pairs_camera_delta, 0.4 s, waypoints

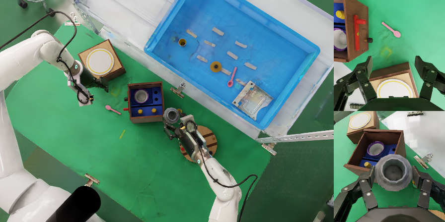R 19 19 1353, -43 -59 68, 90 -33 29, 68. L -291 -81 1383, 17 29 94, -98 17 12, 78. Camera 1539, 0 -16 -99

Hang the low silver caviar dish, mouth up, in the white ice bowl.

R: position x=-120 y=-90 z=+40 rotation rx=-1.8 ry=+12.2 rz=-12.6 grip=-14 | L: position x=+0 y=+0 z=+0 rotation rx=+0.0 ry=+0.0 rz=+0.1
